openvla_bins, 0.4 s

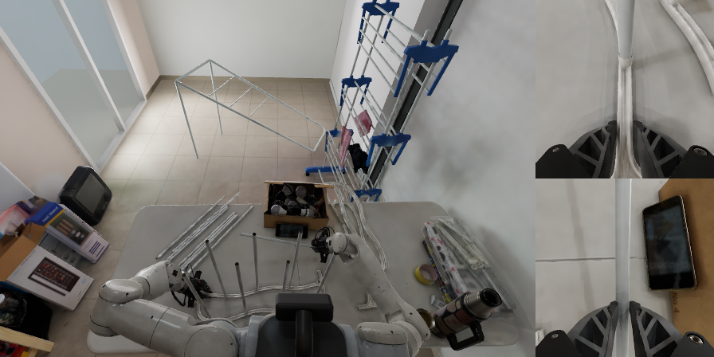R 223 325 1199, -37 29 88, 12 -93 35, 11. L -264 520 1126, 53 60 61, -6 74 -67, 14. Camera 1196, 1 -68 -74

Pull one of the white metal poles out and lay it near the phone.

126 127 147 126 144 106 0 128 128 128 128 128 128 0
